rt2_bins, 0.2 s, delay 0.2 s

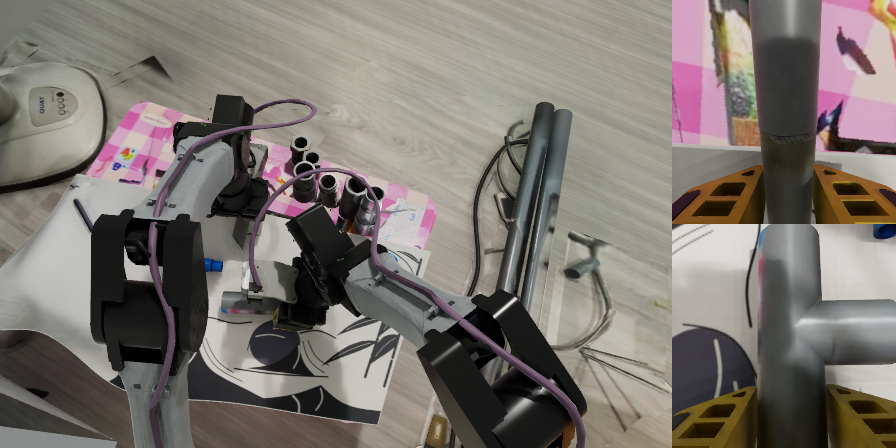R 295 114 23, -2 56 -83, 100 3 0, 34. L 454 190 19, 11 -2 -99, -10 -99 1, 24. Camera 63 29 828, 42 1 -91, 4 -100 1

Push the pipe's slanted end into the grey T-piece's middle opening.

0 129 129 127 128 127 126 116 122 121 123 128 128 131 255
